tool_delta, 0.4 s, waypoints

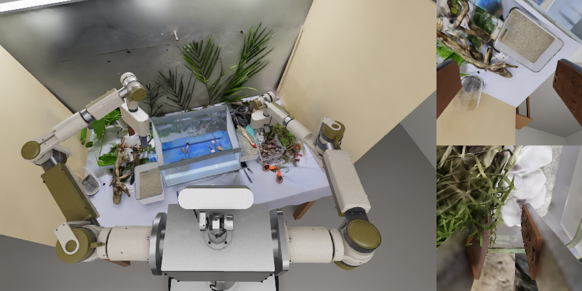R 214 1210 826, -1 100 5, -97 0 -25, 25. L -365 928 605, -15 98 -16, 71 -1 -70, 80. Camera 1255, -2 85 52, 100 2 0

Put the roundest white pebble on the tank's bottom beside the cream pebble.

R500500501500500500495 L502502500500500500500
